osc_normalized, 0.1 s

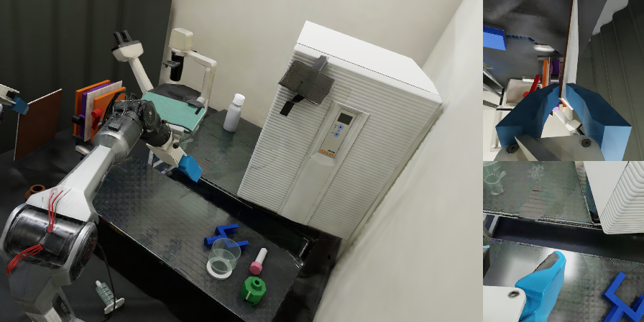R 409 -223 287, 73 -3 -68, 1 -100 6, 65. L 390 313 207, 73 8 -68, -12 99 -1, 6. Camera -253 -536 786, 83 21 -51, 40 -87 29

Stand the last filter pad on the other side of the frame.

[0.000, 0.000, 0.000, 0.000, 0.000, 0.000, -0.08, 0.029, 0.003, 0.004, 0.000, 0.000, 0.000, 1.00]
